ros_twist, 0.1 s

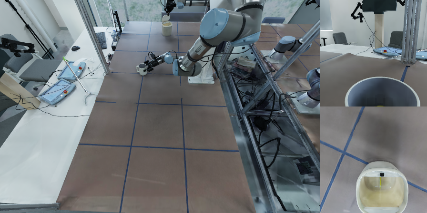R 347 -808 256, 7 -16 -98, 90 44 0, 1. L 604 -9 61, 88 39 -26, 41 -91 -1, 81. Camera 376 1122 1023, 2 -57 -82, -100 -4 0

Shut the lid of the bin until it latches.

right_twist: {linear: {x: 0.002, y: -0.010, z: 0.006}, angular: {x: 0.00, y: 0.00, z: 0.00}}
right_gripper: {position: 0.002}
left_twist: {linear: {x: 0.000, y: 0.000, z: 0.000}, angular: {x: 0.00, y: 0.00, z: 0.00}}
left_gripper: {position: 0.045}
